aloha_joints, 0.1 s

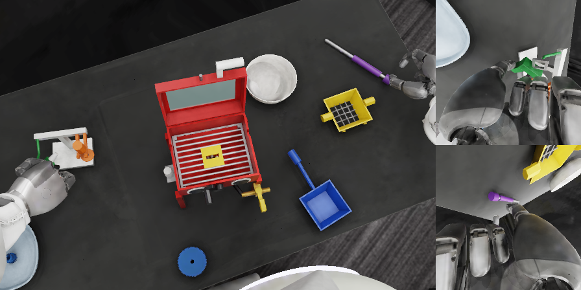R joints 82 -62 -48 70 -27 -38 -1, 512 -516 59, 52 22 -82, -46 89 -5, 31, tips -51 -75 198, -46 -110 198, -24 -75 100, -4 -78 94, 14 -85 84. L joints 110 -25 -93 72 -131 -48 -13, 552 309 68, 55 16 -82, 34 -94 5, 12, tips -41 87 193, -43 108 194, -22 76 100, -2 78 94, 15 87 84. Camera 225 53 964, 29 -11 -95, -37 -93 0
[1.926, -0.438, -1.616, 1.260, -2.282, -0.833, -0.226, 0.12, -0.041, 0.087, 0.193, -0.043, 0.108, 0.194, -0.022, 0.076, 0.100, -0.002, 0.078, 0.094, 0.015, 0.087, 0.084, 1.431, -1.083, -0.844, 1.230, -0.468, -0.664, -0.009, 0.32, -0.051, -0.075, 0.198, -0.046, -0.110, 0.198, -0.024, -0.075, 0.100, -0.004, -0.078, 0.094, 0.014, -0.085, 0.084]

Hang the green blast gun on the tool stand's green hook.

[1.885, -0.440, -1.600, 1.210, -2.287, -0.855, -0.232, 0.00, -0.041, 0.086, 0.193, -0.043, 0.108, 0.194, -0.022, 0.076, 0.100, -0.002, 0.078, 0.094, 0.015, 0.087, 0.084, 1.431, -1.083, -0.844, 1.230, -0.468, -0.664, -0.009, 0.34, -0.051, -0.076, 0.198, -0.046, -0.110, 0.198, -0.024, -0.075, 0.100, -0.004, -0.078, 0.094, 0.014, -0.085, 0.084]
